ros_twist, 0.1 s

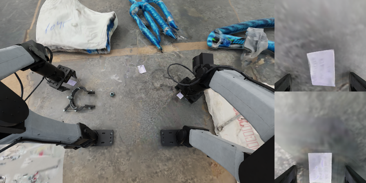R 209 -234 18, 5 1 -100, -75 -66 -4, 58. L 272 352 17, 3 -2 -100, 91 -41 4, 68. Camera 57 -4 546, 30 0 -95, 0 -100 0

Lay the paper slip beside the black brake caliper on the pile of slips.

right_twist: {linear: {x: 0.000, y: 0.000, z: 0.000}, angular: {x: 0.00, y: 0.00, z: 0.00}}
right_gripper: {position: 0.059}
left_twist: {linear: {x: 0.000, y: 0.001, z: -0.006}, angular: {x: 0.01, y: 0.03, z: 0.00}}
left_gripper: {position: 0.068}
